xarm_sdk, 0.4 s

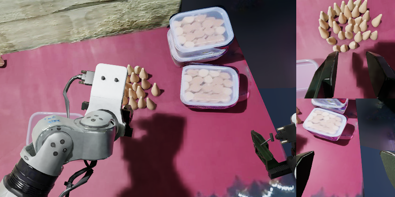R 306 -206 144, 77 23 -60, 29 -96 1, 82. L 354 65 87, 56 -10 -82, -16 -99 2, 36. Camera 115 3 746, 37 1 -93, 2 -100 0
right.set_servo_cartesian([305.7, -205.8, 143.7, 179.3, -53.2, 17.5])
right.set_gripper_position(850)
left.set_servo_cartesian([354.2, 65.2, 87.0, 178.9, -34.7, -8.3])
left.set_gripper_position(372)

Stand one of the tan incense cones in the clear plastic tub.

right.set_servo_cartesian([305.7, -205.9, 143.8, 179.3, -53.2, 17.5])
left.set_servo_cartesian([363.2, 53.3, 63.3, 179.9, -30.1, 1.1])
left.set_gripper_position(141)
